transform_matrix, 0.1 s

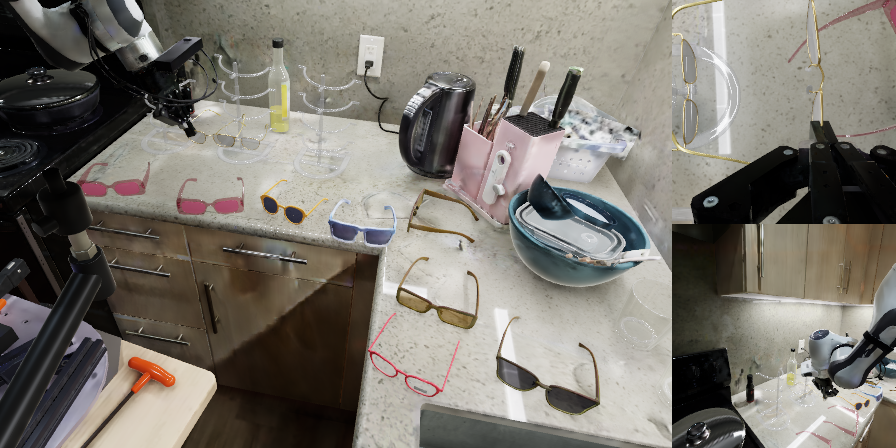R 608 -14 137, 12 -38 -92, -99 -8 -10, 2. Camera -165 -603 613, 75 22 -63, 32 -95 5
matrix: 0.041 -0.992 0.122 0.608 -0.919 -0.085 -0.384 -0.014 0.391 -0.096 -0.915 0.137; gripper: 0.002

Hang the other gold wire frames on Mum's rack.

matrix: 0.031 -0.991 0.127 0.626 -0.919 -0.079 -0.386 -0.012 0.393 -0.105 -0.914 0.142; gripper: 0.000
